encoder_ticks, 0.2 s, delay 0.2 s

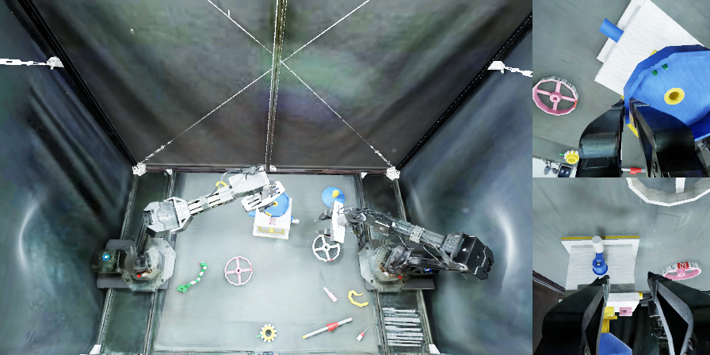R joints -37 -25 53 30 34 128, 126 -190 130, 7 56 -83, -99 10 -2, 36. L joints 22 24 -32 0 96 -100, 163 24 219, 1 0 -100, 51 -86 0, 3. Camera -230 48 1236, 46 -3 -89, 0 -100 3
1625,1764,2654,2390,2440,3509,36,2294,2326,1686,2043,3140,909,3

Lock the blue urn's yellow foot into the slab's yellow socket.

1625,1764,2654,2390,2440,3509,36,2312,2330,1679,2038,3143,1089,0
